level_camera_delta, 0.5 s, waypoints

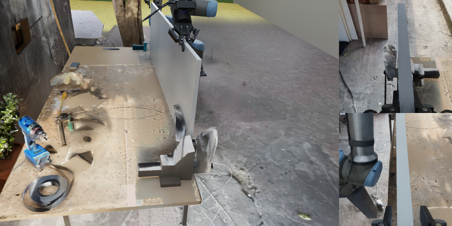R -102 397 2138, 12 72 -68, -98 0 -18, 40. L 90 357 1096, 14 68 -72, -98 1 -18, 18. Camera 804, 3 53 85, 100 -6 0

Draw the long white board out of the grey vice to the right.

R500501502501500501499 L497494504498500500482
